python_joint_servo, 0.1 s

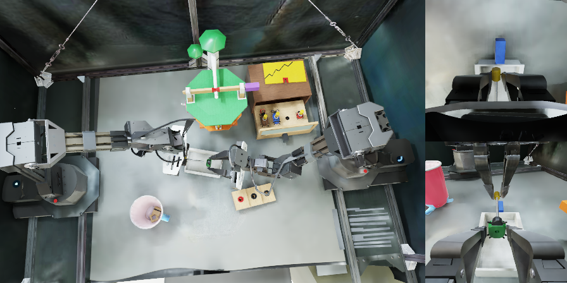R joints 5 20 51 25 -54 -9, 24 -12 64, 23 92 -33, 97 -25 -1, 26. L joints 8 12 18 1 56 -160, 48 75 74, 1 -7 -100, 97 -24 3, 11. Camera -184 -12 1019, 28 -1 -96, -9 -100 -1
right.servo_j([0.093, 0.341, 0.885, 0.430, -0.939, -0.149])
right.gripper.move(0.026)
left.servo_j([0.131, 0.208, 0.321, 0.011, 0.972, -2.786])
left.gripper.move(0.011)

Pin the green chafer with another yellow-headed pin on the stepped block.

right.servo_j([0.086, 0.335, 0.883, 0.417, -0.926, -0.152])
right.gripper.move(0.000)
left.servo_j([0.131, 0.208, 0.320, 0.011, 0.972, -2.787])
left.gripper.move(0.000)
